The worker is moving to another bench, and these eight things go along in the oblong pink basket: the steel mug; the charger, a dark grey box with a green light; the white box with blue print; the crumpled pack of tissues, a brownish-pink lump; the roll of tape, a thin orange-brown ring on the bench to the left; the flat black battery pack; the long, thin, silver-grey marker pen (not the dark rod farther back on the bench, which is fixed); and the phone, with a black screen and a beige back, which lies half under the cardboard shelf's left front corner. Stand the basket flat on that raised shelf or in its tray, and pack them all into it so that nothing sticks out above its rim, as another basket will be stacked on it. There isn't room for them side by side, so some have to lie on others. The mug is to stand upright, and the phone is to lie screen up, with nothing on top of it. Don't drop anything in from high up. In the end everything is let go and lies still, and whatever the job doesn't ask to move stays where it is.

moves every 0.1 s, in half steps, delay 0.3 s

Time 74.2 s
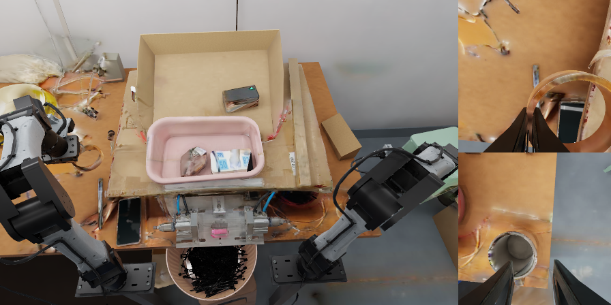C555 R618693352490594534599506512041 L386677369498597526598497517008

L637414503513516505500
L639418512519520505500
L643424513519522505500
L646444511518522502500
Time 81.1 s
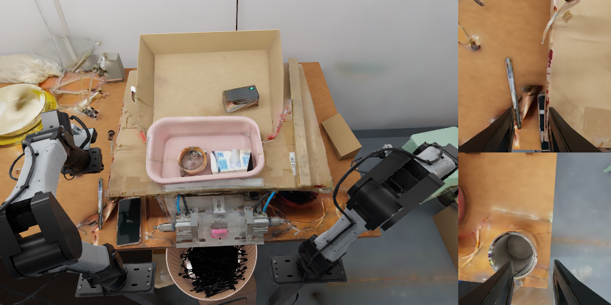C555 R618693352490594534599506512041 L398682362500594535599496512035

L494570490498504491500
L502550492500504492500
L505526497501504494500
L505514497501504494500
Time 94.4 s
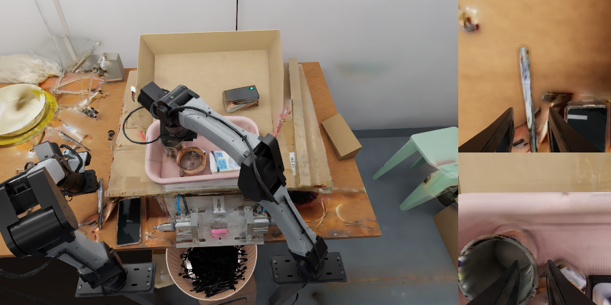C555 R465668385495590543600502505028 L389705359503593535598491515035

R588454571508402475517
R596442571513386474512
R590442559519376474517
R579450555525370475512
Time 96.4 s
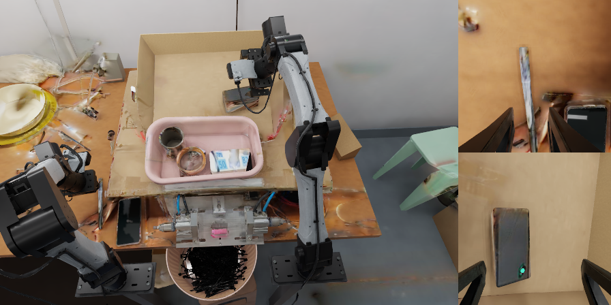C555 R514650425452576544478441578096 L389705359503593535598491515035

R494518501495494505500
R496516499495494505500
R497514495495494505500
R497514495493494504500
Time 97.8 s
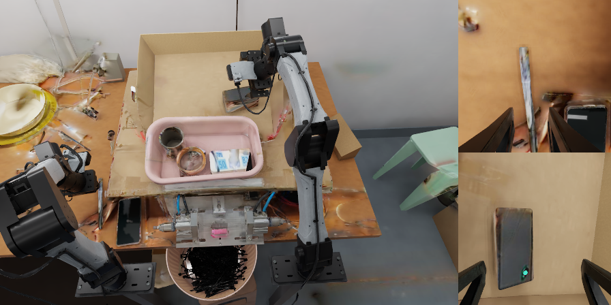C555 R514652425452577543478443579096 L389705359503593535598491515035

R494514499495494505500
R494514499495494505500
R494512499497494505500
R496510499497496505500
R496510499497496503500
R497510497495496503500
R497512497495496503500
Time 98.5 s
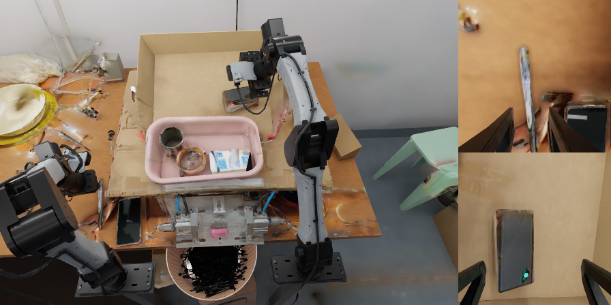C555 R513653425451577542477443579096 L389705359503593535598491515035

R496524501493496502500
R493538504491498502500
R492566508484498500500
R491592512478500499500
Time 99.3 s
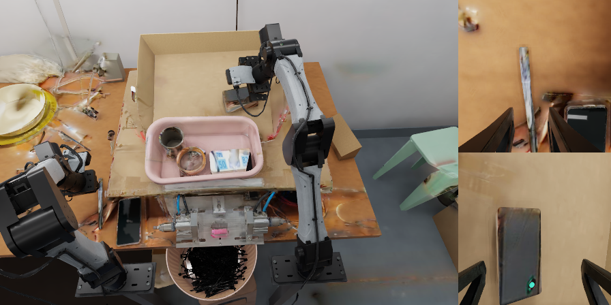C555 R513661427452579537477447582096 L389705359503593535598491515035

R502520492
R502496492
R501490494
R502490492
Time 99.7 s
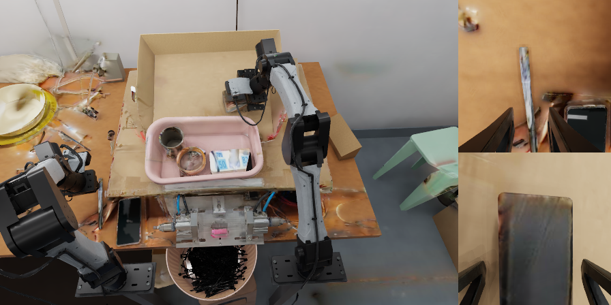C555 R512674429453582533476452584096 L389705359503593535598491515035

R502488492
R500488492
R501486494
R501486494
R501486494
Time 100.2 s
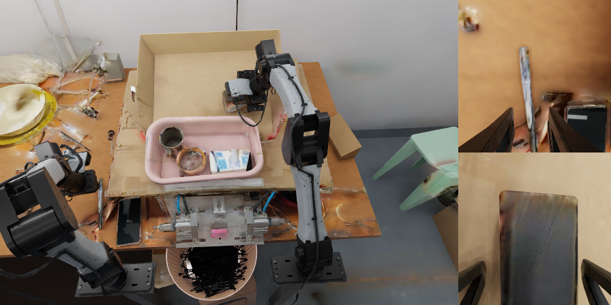C555 R512675429453582533476452584096 L389705359503593535598491515035

R499486494
R501486494
R501486494
R501486494
R501486494
R501486494
R501486494
R501486494
R501486494
R501486494
R501486494
R499486494
R499486494
R499488494
R499494494
R499496496
R499494498
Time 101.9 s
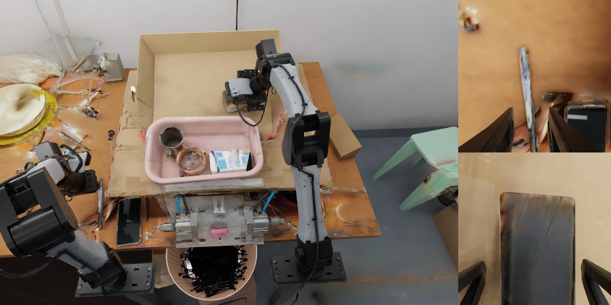C555 R512674429453582534476452584096 L389705359503593535598491515035

R500492498
R500492498
R499492498500500502460
R499492498500500502460
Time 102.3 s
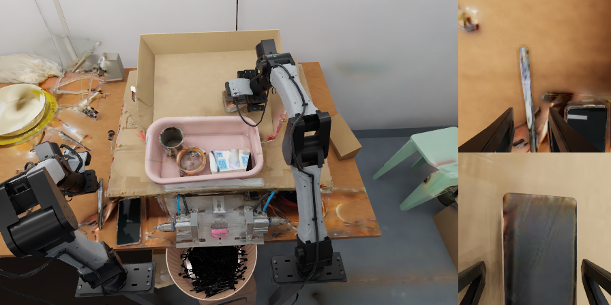C555 R512674428453582533476452584096 L389705359503593535598491515035

R499492498501500502460
R500494498500500502460
R499496498500500502460
R499494498500500502460
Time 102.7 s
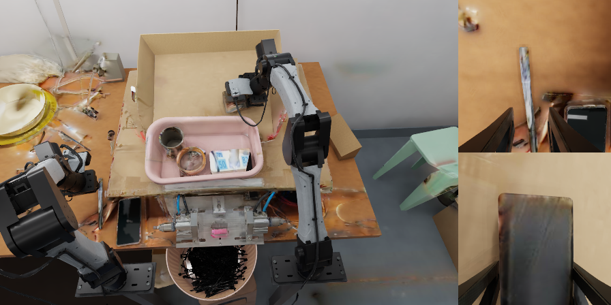C555 R512674428453582533476452584066 L389705359503593535598491515035

R497484505
R495474511
R491450510505502505460
R490438508511502507460
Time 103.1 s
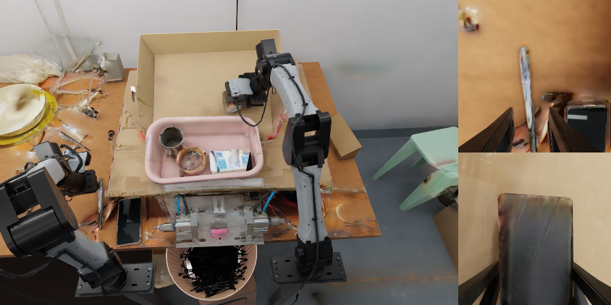C555 R512673428453582533476452585065 L389705359503593535598491515035

R482422471502506509460
R473400444497512512490
R460380410489516512490
R450362385486518513490
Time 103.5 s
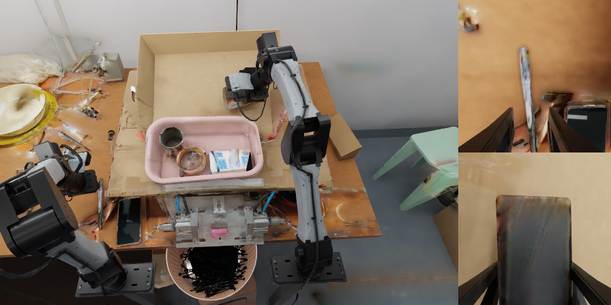C555 R513668427453582533477453585064 L389705359503593535598491515035

R446378369479520511490
R449404366473522508490
R457450372469522501490
R463486382468520496490
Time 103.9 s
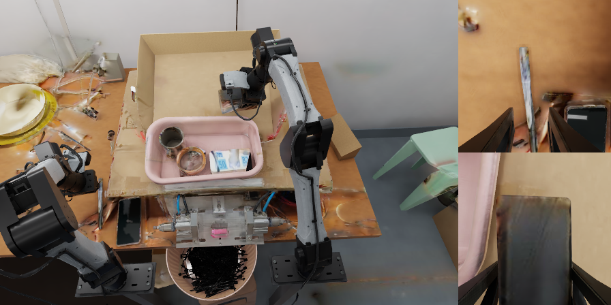C555 R508657411455586524483466592064 L389705359503593535598491515035

R476524412471516493490
R486546441477512494490
R492542473488510497490
R495528486494506499490
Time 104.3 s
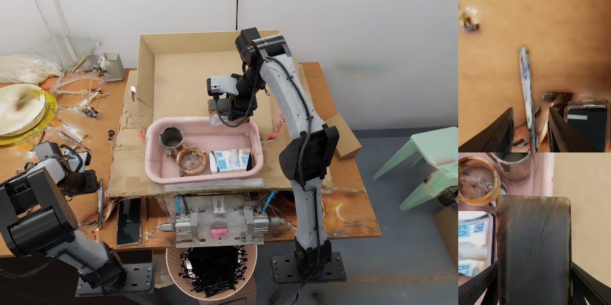C555 R501651390458590512490483598064 L389705359503593535598491515035

R494502490
R492486492503502505490
R491478494505500505490
R491478494505500505490
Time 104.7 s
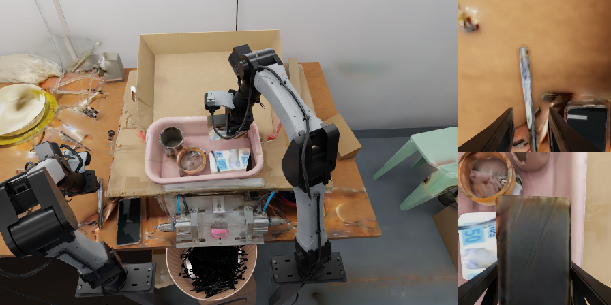C555 R501660385463593505494493600064 L389705359503593535598491515035

R491482494505500505490
R491482494505500505490
R491482494503498505490
R491482496503498505490
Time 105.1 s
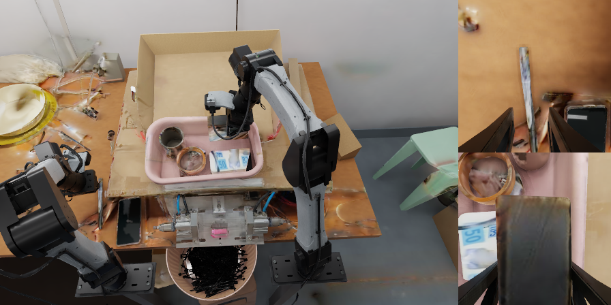C555 R501660385463593505495492600064 L389705359503593535598491515035

R489482495503498505490
R489482495503498505490
R489482495503498505490
R489482495503498505490
R489482495503498505490
R491482496503500505490
R492482498503500505490
R496484499503500505490
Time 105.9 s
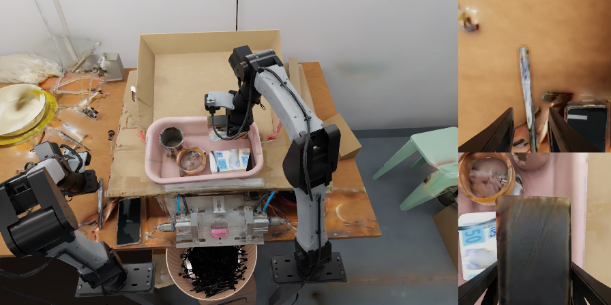C555 R501660385462593505495492600064 L389705359503593535598491515035

R496482499505500505490
R496484499503500505490
R496484499
R496488501
R496488501
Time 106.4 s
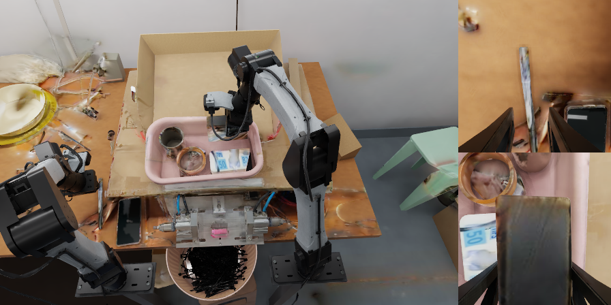C555 R501660384462592505495492600064 L389705359503593535598491515035

R496488501
R496488501
R496488501
R496488501
R498492500
R498496500
hold
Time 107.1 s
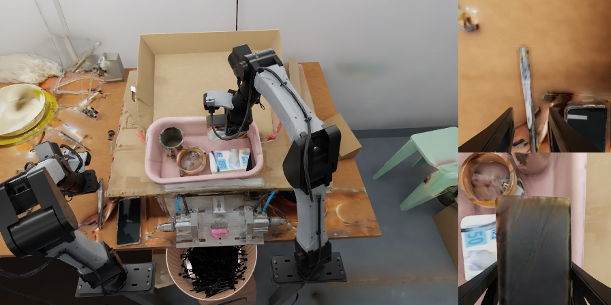C555 R500659384461592506495491599064 L389705359503593535598491515035

hold
R501512504510500500490
R503528511520498501490
R507560504515498498490
R513590497502498492490
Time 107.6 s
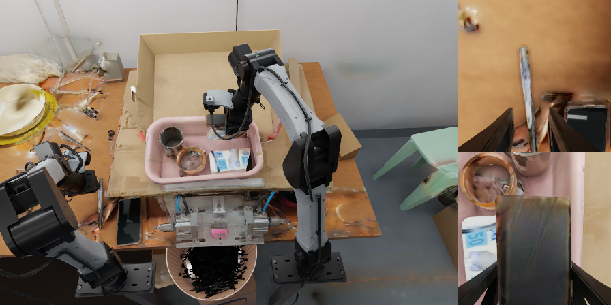C555 R500658385460591507495490599064 L389705359503593535598491515035

R513604497494498490490
R513604499494498490490
R513580499496498493490
R515564498498498493490
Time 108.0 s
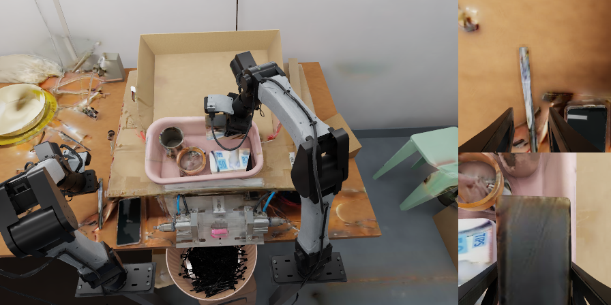C555 R499664387457589516495480598064 L389705359503593535598491515035

R515544498498498493490
R515532498498498493490
R515524499499498494514
R513524499499500494509
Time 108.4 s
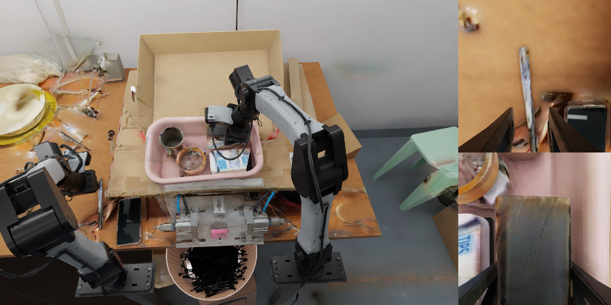C555 R499674387458589515495481598064 L389705359503593535598491515035

R515524498498500493507
R515528498498500493500
R515532498496500491500
R515532498496500491500
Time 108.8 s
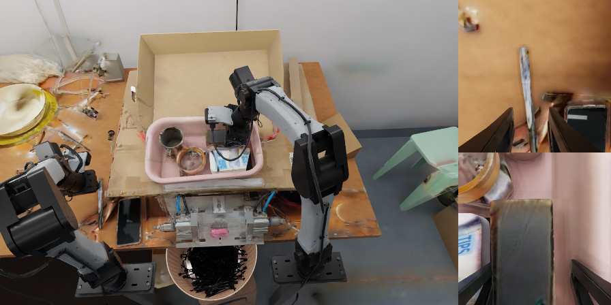C555 R499674387457589515495481598073 L389705359503593535598491515035

R515532499496500491500
R511520505496500491500
R507508512496500491500
R509474513498500493500
R512454511498500493500
R546452489494510492500
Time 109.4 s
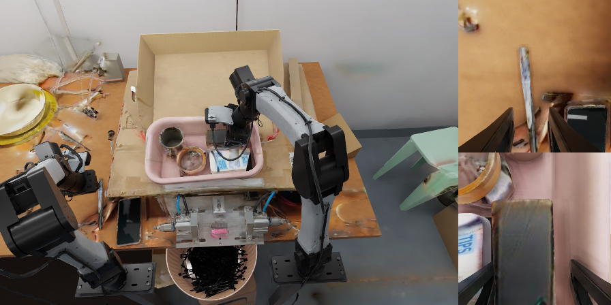C555 R499672387457589515495481598072 L389705359503593535598491515035

R578454476489518493500
R615464452486530497507
R634456449492540500507
R645472431487548501508
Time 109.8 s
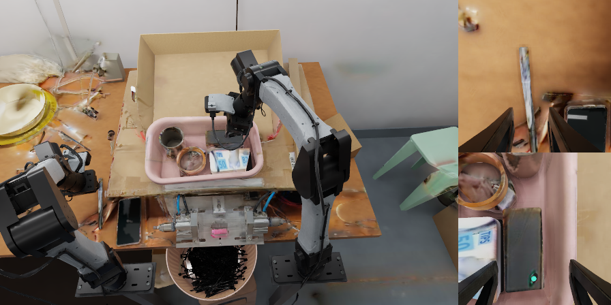C555 R501660384458589515496482598072 L389705359503593535598491515035

R644498424479550501500
R644514426475556502506
R643516428474560504500
R637514431476562506505
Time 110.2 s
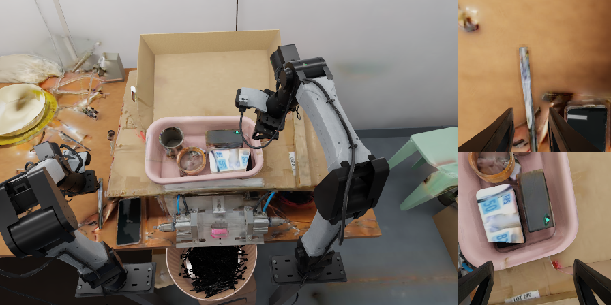C555 R523647374459588523518483597081 L389705359503593535598491515035

R630512433480562507500
R608516446488554507500
R591518456495546505500
R561524468493532504500
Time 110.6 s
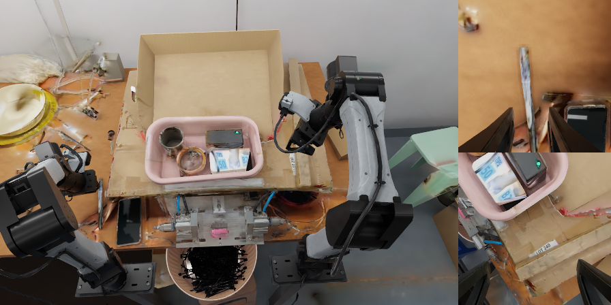C555 R547643361465589531550490586088 L389705359503593535598491515035

R543528478491520504500
R523534489488508505500
R516538496486504505500
R509538496484500504500
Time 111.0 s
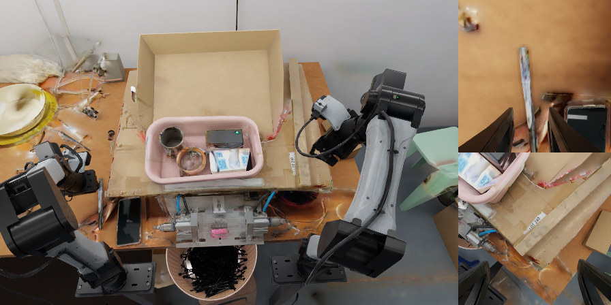C555 R561640354473586543571488569089 L389705359503593535598491515035

R509536498485500502500
R509536498485500502500
R509536498485500502500
R509536498485500502500
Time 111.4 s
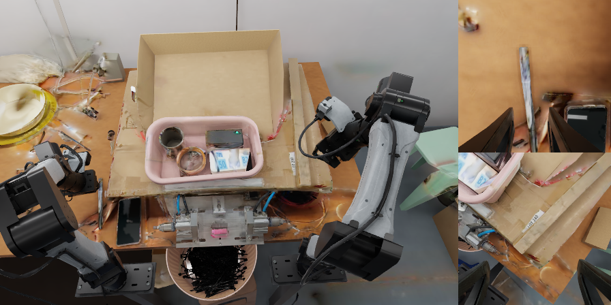C555 R562640353473586544573489567089 L389705359503593535598491515035

R509536498485500502500
R509536498485500502500
R510530500487500501500
R510522500492500500500
R508514500
R506510499
R506508499
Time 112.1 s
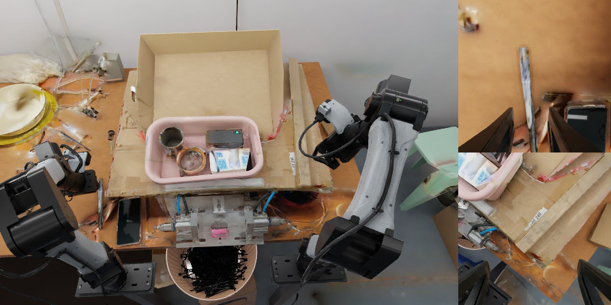C555 R563643353472587540573492567089 L389705359503593535598491515035

R506508501
R506508501
R504508501
R504508501
R504506501
R504506501
R506506501
R504506501
R504506501
R506506501
R506506501
R504506501 L500514500
R506506501 L498526500
R504506501 L501560496
R506506501 L505590487495498497500
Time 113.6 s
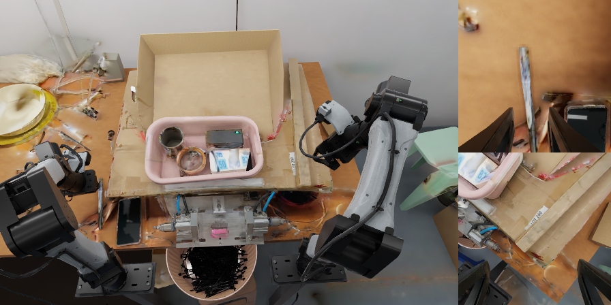C555 R563643353472587539573493568089 L389705360503593536598491515035

R506506501 L509598480491498496500
R504506501 L509588480491498496500
R506506501 L508564483495500497500
R506506501 L506548483495500497500
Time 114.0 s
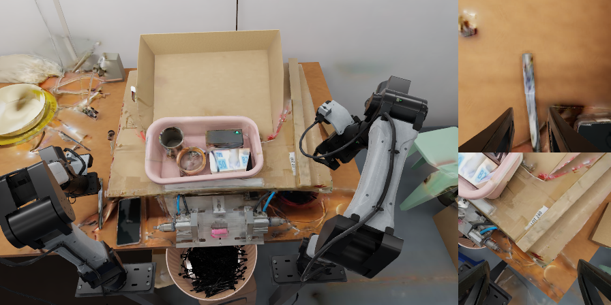C555 R563643353472587539573493568089 L387713362501592538599493515035

R504506501 L508530483495500497500
R506506501 L505520487
R506506501 L507514487496500499495
R504506501 L507512489496500499495
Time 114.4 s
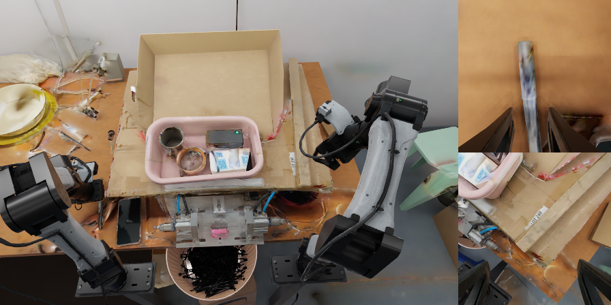C555 R563643353472587539573493568089 L387722361502593537598492515035

R506506501 L505512489496500499490
R506506501 L507512489496500499490
R506506501 L507512487496500499490
R504506501 L507512487496500499490
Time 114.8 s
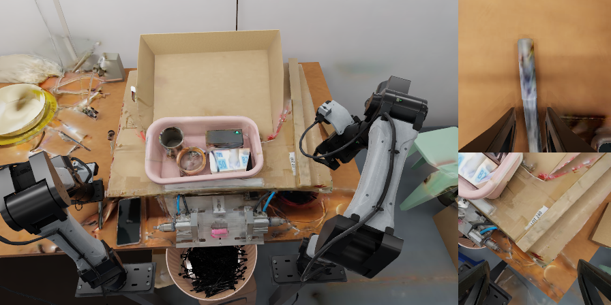C555 R563643353472587539573493568089 L387723361502593537598492515029

R504506501 L507512487496500499490
R504506501 L505512489496500499493
R504506501 L505512489496500499495
R504506501 L505510489496500499495
